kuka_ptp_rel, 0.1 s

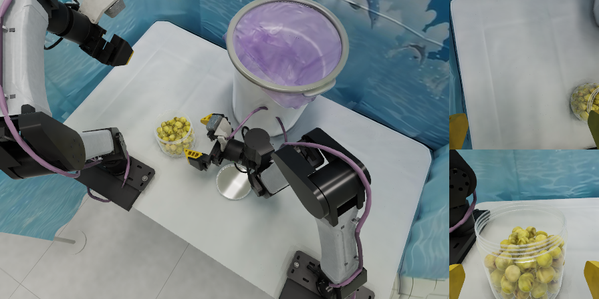R joints 60 126 43 77 -34 -1, 155 148 88, -8 99 -8, 100 8 -4, 94. L joints 39 60 72 -80 23 44, 198 386 258, 52 -10 -85, -18 -98 1, 94. Camera -99 -69 758, 35 18 -92, 49 -87 1

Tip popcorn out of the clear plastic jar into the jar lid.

R: PTP_REL {A1 0.16, A2 0.05, A3 0.16, A4 -0.02, A5 0.40, A6 0.12}
R: GRIP(94.4)
L: GRIP(94.4)
